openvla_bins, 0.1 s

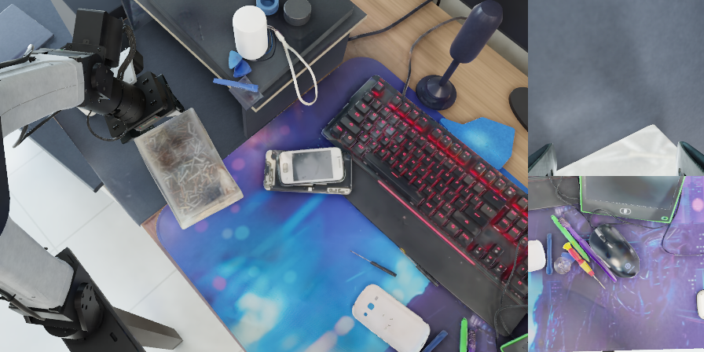R 277 286 354, 33 5 94, 65 72 -27, 98. L -170 -99 804, 37 11 92, 84 -46 -29, 63. Camera 746, 0 -36 -93

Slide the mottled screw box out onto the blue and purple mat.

128 128 128 128 128 128 255 133 138 124 128 126 124 160
